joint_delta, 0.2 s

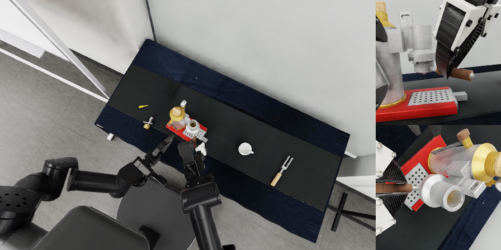R joints -6 -19 38 -116 -13 68 -9, 456 -23 95, 57 23 -79, 59 -78 20, 18. L joints -16 29 -83 -79 -33 44 41, 420 81 118, 95 -25 -16, -14 9 -99, 61. Camera 273 -83 1174, 22 12 -97, 45 -89 -1

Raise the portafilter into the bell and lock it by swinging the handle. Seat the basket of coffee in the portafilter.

R480497503496462524476482 L500500500500500500500501
